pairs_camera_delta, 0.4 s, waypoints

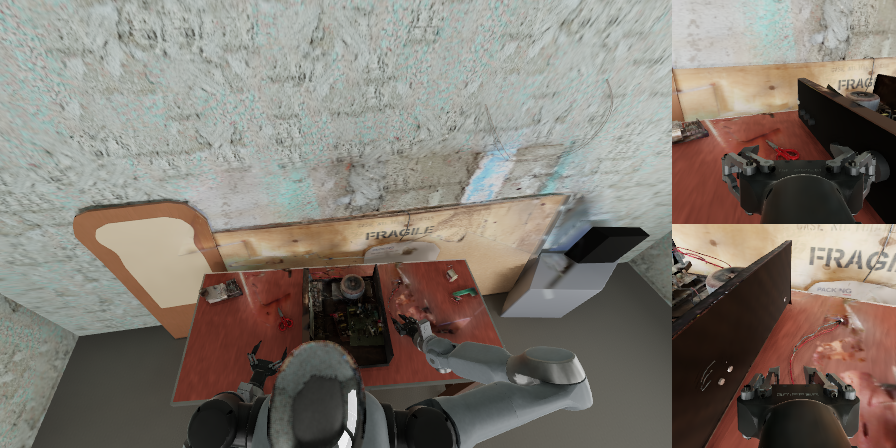R 260 404 1243, -31 -12 94, 92 -28 27, 35. L -235 453 1086, 19 -49 85, 98 15 -13, 102. Camera 1244, 1 -66 -75

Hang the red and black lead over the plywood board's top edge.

R: position x=-6 y=+13 z=+35 rotation rx=-0.4 ry=-0.1 rz=-0.1 grip=-1
